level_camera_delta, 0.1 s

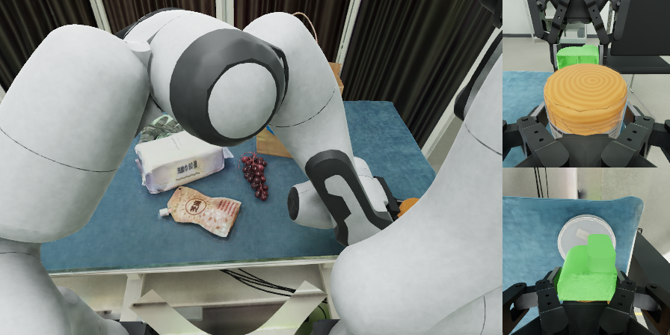R 490 626 440, -26 96 -1, 7 1 -100, 58. L 402 649 418, 93 35 11, 12 0 -99, 82. Camera 692, 2 75 67, 100 -2 0

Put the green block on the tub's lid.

R500505501500500500482 L501509501500500499488
